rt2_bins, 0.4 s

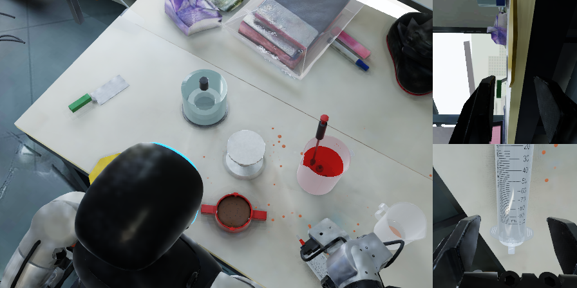R 168 -276 72, 0 -1 -100, 89 -45 0, 58. L 55 236 3, 100 4 1, 1 0 -100, 31. Camera -79 -151 927, 39 22 -89, 50 -87 0

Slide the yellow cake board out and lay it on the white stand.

0 128 129 121 125 130 129 72 134 127 128 128 128 128 160
